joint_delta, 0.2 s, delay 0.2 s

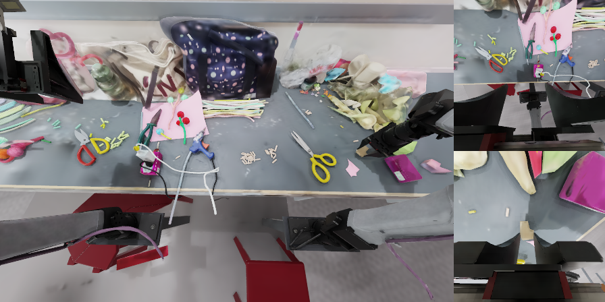R joints -37 104 67 -36 7 23, 283 -540 40, 17 -28 -94, -87 -49 -1, 31. L joints 11 84 110 -88 6 9, 270 363 317, 49 -1 -87, 1 -100 1, 87. Camera 46 -14 549, 40 2 -92, 2 -100 -1

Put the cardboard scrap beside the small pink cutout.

R491505510499483481489
